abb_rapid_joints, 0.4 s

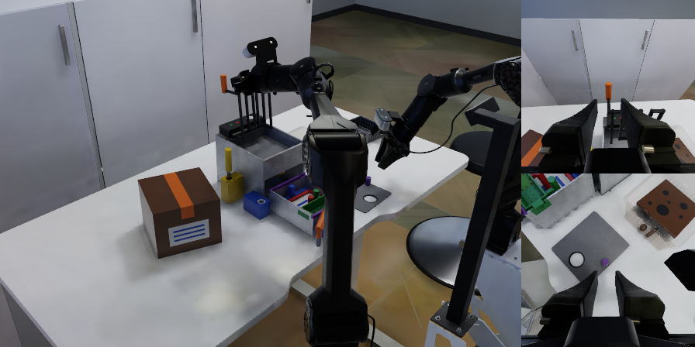R joints -13 85 -47 37 50 -85, 298 -252 73, 30 36 -88, 76 -65 -1, 26. L joints -37 109 -110 56 41 -65, 514 36 310, 95 -2 -31, -2 -100 0, 35. Camera -366 801 762, 63 -58 -52, -68 -73 0
T_ROB_R: MoveAbsJ [-13.4,84.6,-46.9,36.7,50.0,-85.0], vmax, fine, tool0;
T_ROB_R: g_MoveTo 25.8;
T_ROB_L: MoveAbsJ [-37.4,109.3,-109.6,56.5,40.7,-65.1], vmax, fine, tool0;
T_ROB_L: g_MoveTo 34.5;

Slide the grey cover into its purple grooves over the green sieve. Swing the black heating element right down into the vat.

T_ROB_R: MoveAbsJ [-8.5,89.9,-43.6,42.1,40.2,-88.1], vmax, fine, tool0;
T_ROB_R: g_MoveTo 25.5;
T_ROB_L: MoveAbsJ [-35.2,116.8,-119.7,52.1,40.5,-59.7], vmax, fine, tool0;
T_ROB_L: g_MoveTo 35.2;
